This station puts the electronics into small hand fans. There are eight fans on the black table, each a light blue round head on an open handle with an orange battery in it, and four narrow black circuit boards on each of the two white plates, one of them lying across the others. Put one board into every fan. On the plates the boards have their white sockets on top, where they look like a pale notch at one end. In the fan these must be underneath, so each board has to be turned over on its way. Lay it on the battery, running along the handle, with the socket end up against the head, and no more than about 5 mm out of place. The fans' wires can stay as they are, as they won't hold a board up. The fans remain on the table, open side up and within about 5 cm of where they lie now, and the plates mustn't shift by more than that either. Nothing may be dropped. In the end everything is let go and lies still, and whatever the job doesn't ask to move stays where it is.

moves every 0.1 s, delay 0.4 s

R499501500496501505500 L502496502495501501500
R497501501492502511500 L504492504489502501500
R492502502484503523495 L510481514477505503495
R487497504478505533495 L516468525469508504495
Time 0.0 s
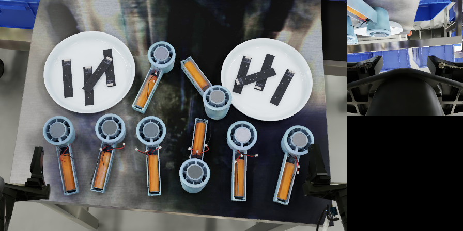C569 R576683305497523597401487500086 L430684304500526597401489503086

R479488506475507540493 L523469540464510505493
R474484508473508544493 L528477549462511505493
R467481510472508546493 L534492556462512505493
R462480512471508547493 L538501559463512505493
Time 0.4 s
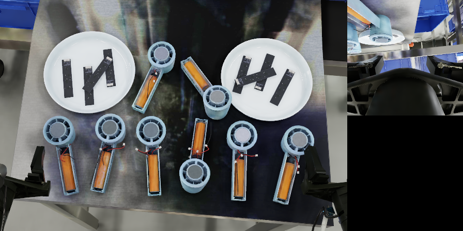C569 R575689305494536593404473505083 L431684306502544590401487508082

R458475515471507547493 L540510560468512505493
R455471517471507548493 L542513559472512504493
R453464522472506549493 L542515557478511503493
R452459525473505550493 L543514555482511502493
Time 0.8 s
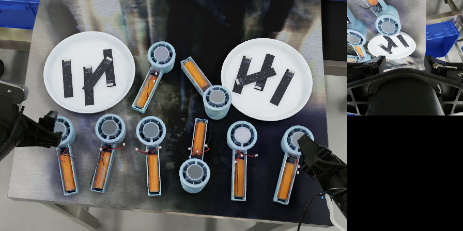C569 R567688306480558579429436529073 L440679323506579561404487527072

R453451530474504551493 L539514545486510501493
R454445534475503552493 L536512537489509500493
R458438539477501553495 L527504522493506499493
R462433542479500554500 L520495512495504499493
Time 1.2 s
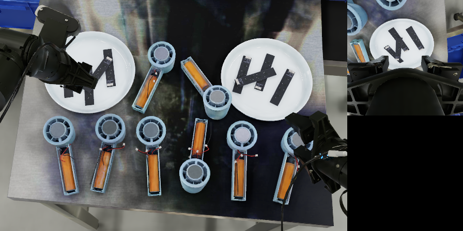C569 R557684311460566563465425556064 L451686343507594535409491541063

R472435544484501550500 L512484501498502498493
R481436544489502545500 L507476495499501498493
R488445533495501535500 L504473491500501498493
R490451522500499527500 L504472491500501498493
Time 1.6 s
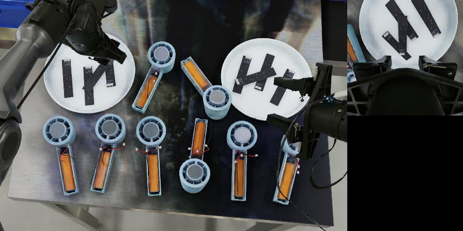C569 R546676324435557551510440579055 L462699359507598520414496550053

R489455506504496519500 L504472490501501498494
R487457496507493515500 L504472490
R487458490508492512500 L504472490
R486458489509492511500 L504472490
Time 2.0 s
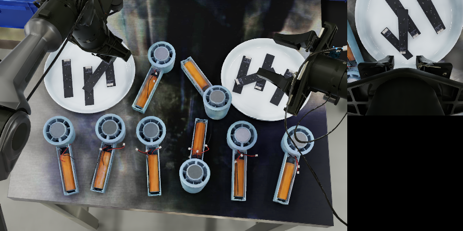C569 R543668342423538551541468585055 L464702362507598518415496552042

R486458489509491511500 L503472490
R486458489509491511500 L503475492
R486458488509491511500 L502481494
R486458488509491511500 L501485496
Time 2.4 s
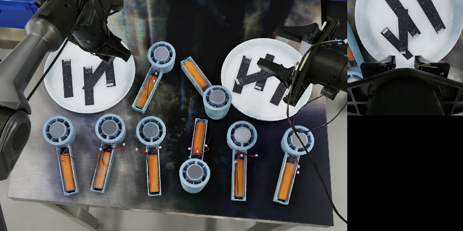C569 R543668346423535553547475584055 L464702362507598517415496552037

R486458488509491511500 L501485497
R486458488509491511500 L501485496
R485458488509491511500 L501485497
R485458488509491511500 L501485497
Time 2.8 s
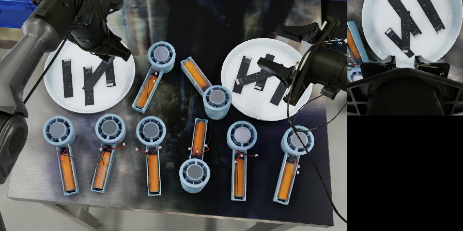C569 R543668346423535553547475584055 L465699361507598517415497553037

R486463487508491510500 L501485497
R487466486507491509500 L501485497
R487467486507492509500 L501485497
R487467486507492509500 L501485497
R487468486507492509500 L501485497
R487468486507492508500 L501485497
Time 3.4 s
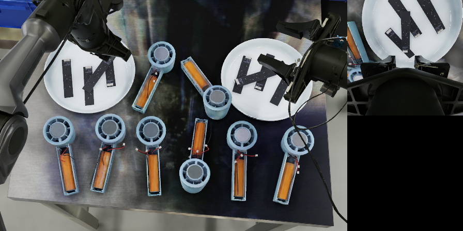C569 R543666347422532554547474584055 L465699360507598517415497553037

R487468486507491508500 L501488498
R487468486507491508500 L501493499
R487468486507492508500 L501497499
R487469486507492508500
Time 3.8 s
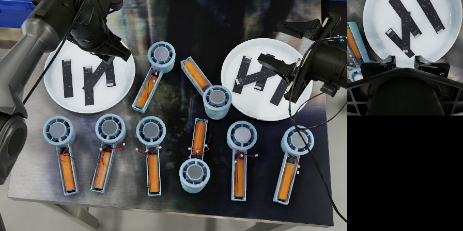C569 R543665347422532554548474584055 L465698360508598517415497553036

R486468486507491508500
R487469486507491508500
R487469486507492508500
R487469486507491508500 L500504501
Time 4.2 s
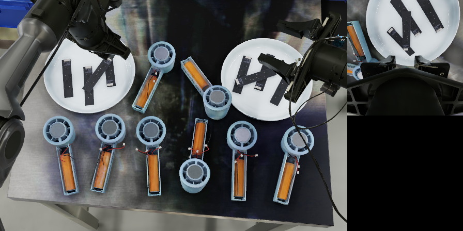C569 R543665347422532554548474584055 L465695360508598518415497553036

R486469486507491508500 L500509502
R486468486507492508500 L500517503499499500500
R487469486507492508500 L500526505
R487469486507491508500 L499534505
R486469486507491508500 L498538505498498501500
R486469486507491508500 L497536504
R487469486507491508500 L497533503
R487469486507491508500 L497528502
R486469486507491508500 L497524502
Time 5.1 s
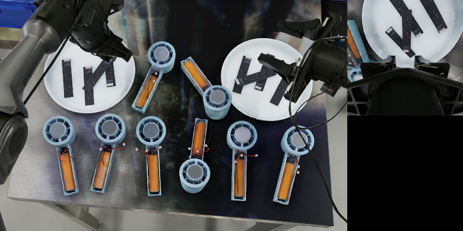C569 R543665347422532554548474584055 L466701361508598518415498552036

R486469486507491508500 L498520501
R487469486507492508500 L498517500
R487469486507492508500 L497513500
R486469486507491508500 L498511500
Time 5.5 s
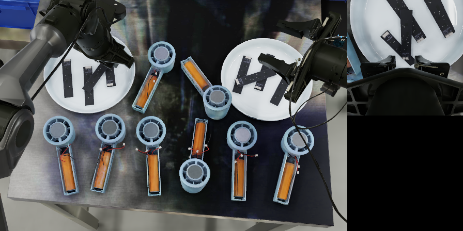C569 R543665347422532554548474584055 L466709361508598517415498552036

R487469486507491508500 L498509499499500500464
R487469486507491508500 L497509499499500500464
R487469486507492508500 L497509499499500500480
R486469486507491508500 L498509499
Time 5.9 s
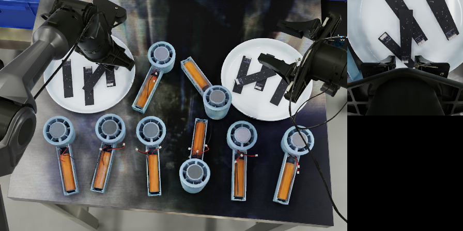C569 R543665347422532554548474584055 L466712362508598517414498552036

R486469486507491508500 L498509499
R487469486507491508500 L498509500
R487469486507491508500 L497509500
R486469486507492508500 L497509500
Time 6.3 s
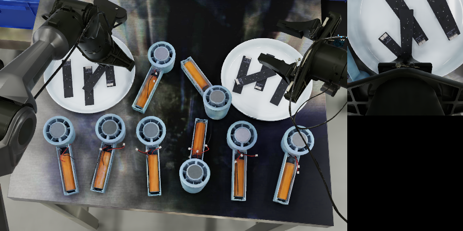C569 R543665347422532554548474584055 L466712362508598517415498552000

R486469486507492508500 L497509499
R486469486507491508500 L498509499
R487469486507491508500 L498509499
R487469486507492508500 L498509499
R486469486507492508500 L497509499
R487469486507491508500 L497509500
R487469486507491508500 L498508499
R486469486507492508500 L498508499
R486469486507492508500 L498508499
R486469486507491508500 L498508499
R487469486507492508500 L498508499
R487469486507492508500 L498508499
R486469486507491508500 L498508499
R486469486507491508500 L498508499
R487469486507492508500 L498507498
R487469486507492508500 L498507498
R486469486507491508500 L498508498
R486469486507491508500 L498507498
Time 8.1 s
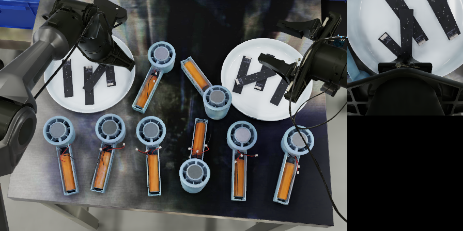C569 R543665347422532554548474584055 L466712362509598518415498552000

R486469486507491508500 L498507498
R487469486507492508500 L498507498
R487469486507492508500 L498507498
R487472486506492507500 L498507498
R488474487506492507500 L498508498
R488475487505492507500 L498508498
R488475487505492507500 L498507498
R488476487505492506500 L498507498
R489476487505492506500 L498507498
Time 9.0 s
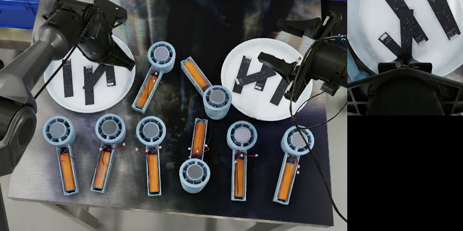C569 R543664347422530554548474584055 L466712362509598518415498552000

R489477487505492506500 L498507498
R489477487505492506500 L498497500500499500506
R489478487505492506500 L499487501501499500500
R489478487505493506500 L497482499
R489478487505493506500 L495476497500499501500
R489478487505493506500 L494474496
R489478487505493506500 L493476496500498501500
R489478487505493506500 L494482498501498501536
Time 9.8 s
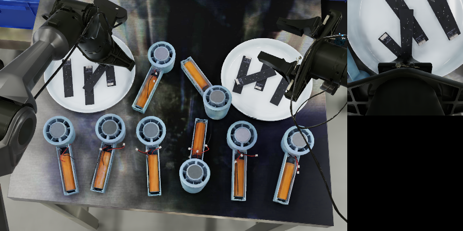C569 R542663347421530554547474584055 L466712362509598518415498552000

R490481488504493505500 L495487499501499501536
R492487491503494504500 L495489500501499501523
R495492494502496503500 L495491500
R496494496501497502500 L496491500
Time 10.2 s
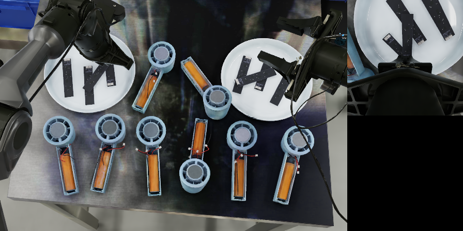C569 R542662346421529554547473584055 L465708360508598517415498552000

R497495496501497502500 L496492501
R497495496501497502500 L496492501
R497495496501497502500 L496491501
R497495497501498502500 L496491501
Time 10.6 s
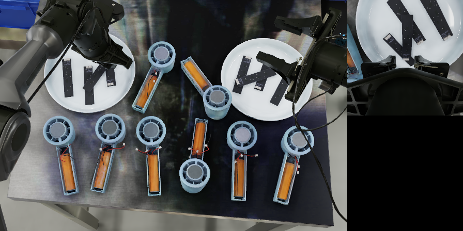C569 R540659345418525552545472585055 L465707360508598517414498552036

R497496497 L496491501
R498497498 L496491501
R498497497 L496491501
R498498497 L497492502
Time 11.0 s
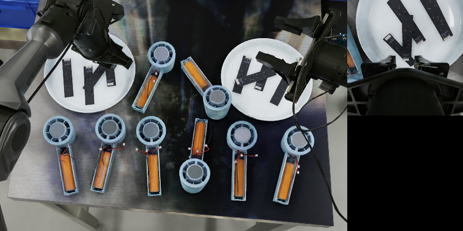C569 R540659344418524551545472585055 L465707360508598517414498552036

R498498497 L497493502
R498498497 L498494502
R498498497 L498494502
R498498497 L498494501
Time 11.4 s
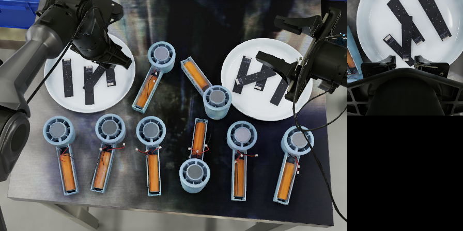C569 R540658344417524551545472585055 L465706360508598516414498552036

R498498498 L498494502
R499499499 L498494501
L498494501
L498494501
L498494501
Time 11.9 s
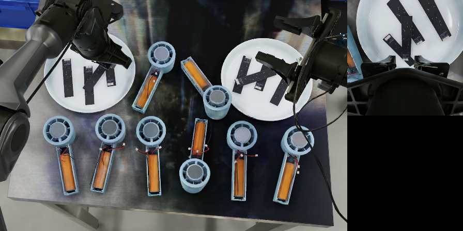C569 R540658344417523551544472585055 L465706360508598516414498551036

L498494501
L498495501
L499497501
L499498501
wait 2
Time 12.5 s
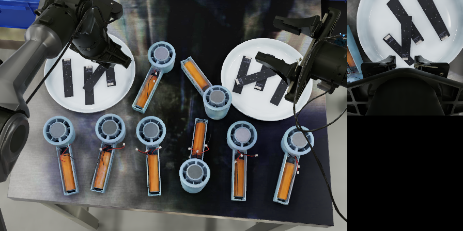C569 R540658344417523550544472585055 L464705360507598517414498551036

L500506500
L500512500499501500500
L501520500
L501527499
L501529498
L501527498498502500500
L501521498
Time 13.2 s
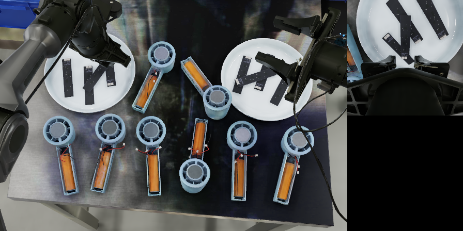C569 R540657344417523550544472585055 L464705360507598518414497551036

L501518498
L501515498
L502512498
L502511498
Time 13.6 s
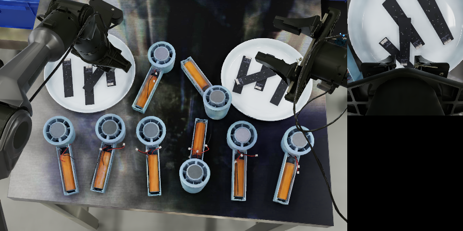C569 R540657344417523550544472585055 L464711360507598517414497552036

L502510498
L502510498499500499465
L502510498499500499465
L502510497499500499480
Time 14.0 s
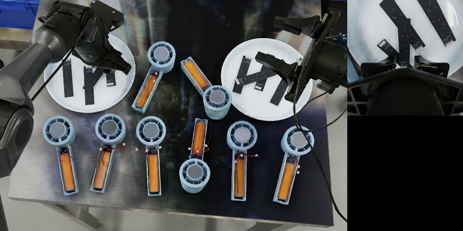C569 R540657344417523550544472585055 L464713360507598517415497552036

L501510497499500499483
L501510497499500499483
L502510497499500499483
L502510497
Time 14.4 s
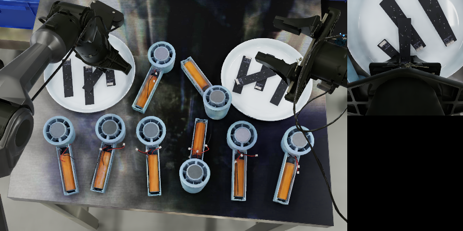C569 R540657344417523550544472585055 L464713360507598517415497552019

L501510497
L501510497
L501510497
L501510497
L501510497
L501510497
L501510498
R492506496498497500500 L501500499499501500507
R485511493496495499500 L501491501500500500500
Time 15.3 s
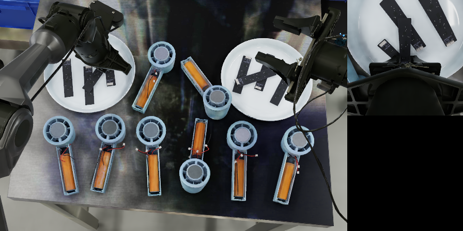C569 R540657344417523550544472585054 L464713360507598517415497552018

R468518481494489499500 L505483498499497497500
R452524471492483498500 L509475496499494494500
R444530459491479497500 L521470488496487486500
R442532453490477496500 L532470481493481480500
R449530452491478495500 L543469474488473472500
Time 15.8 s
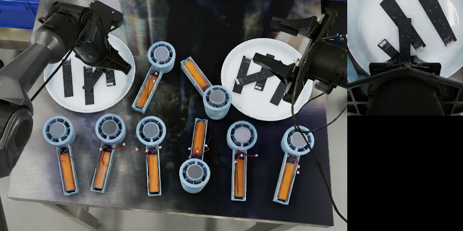C569 R537658343415523548541473587054 L464712360507598517415497552019

R457528454493480494500 L551468468484468467500
R471523465494486495500 L550467461478466465500
R481519474495490496500 L546465458473466465500
R490514485497494496500 L540463452468467466500
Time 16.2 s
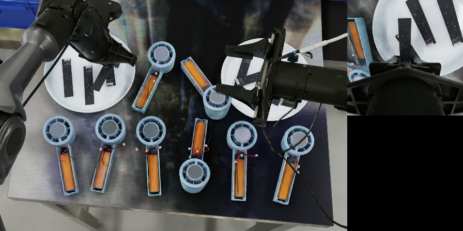C569 R519664330407526525520479596054 L470703357519597516408512538019

R496512492498497497500 L537462447464469467500
R499511495498498497500 L533464446461471468500
R500510496498499497500 L531465446459474469500
R500509496498499497500 L530471453457475470500
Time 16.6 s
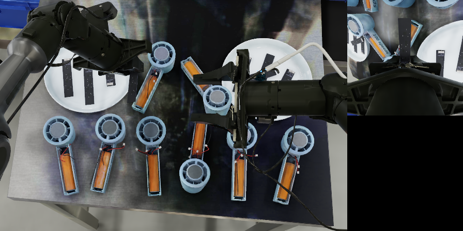C569 R509668320405529509504483598054 L484692346547588509412547496019

R500509496498499497500 L531476459456476471500
R500509496498499497500 L530487469455476473500
R500509495498499497500 L528496477454475474500
R499509495498499497500 L523500485457477477500
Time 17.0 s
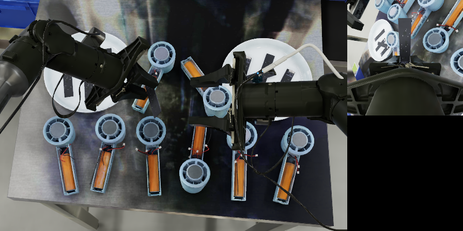C569 R508669319405529508503484599054 L492681331570571499439560449019

R500508496 L520501490461479479500
R500506497 L515501494470485484500
R500506497 L512501495477489487500
R500506497 L510499496484495490500
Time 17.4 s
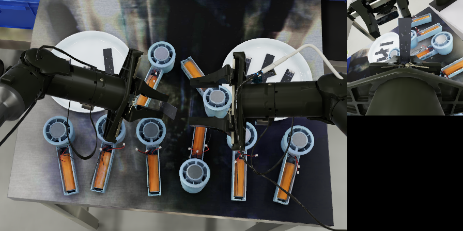C569 R508669319405530508503484599054 L498679323585552497472540413019

R500506497 L510497495489498491500
R500506497 L509496494491500492500
R500506497 L509496494492501492500
R500505498 L509496493492502492500
